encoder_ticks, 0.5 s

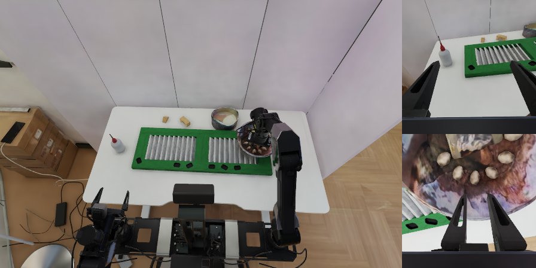R joints 9 133 -100 52 -2 27, 408 -275 110, 10 -3 -99, -32 -95 0, 29. L joints 0 1 -1 3 -2 5, 120 322 235, 100 -5 -5, -6 -99 -10, 98. Camera -117 -37 1054, 53 3 -85, 3 -100 -2
2150,3566,914,2642,2026,2360,29,2044,2059,2035,2078,2023,2104,98

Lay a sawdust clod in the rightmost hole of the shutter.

2192,3674,817,2652,2002,2722,28,2044,2059,2035,2078,2023,2104,98
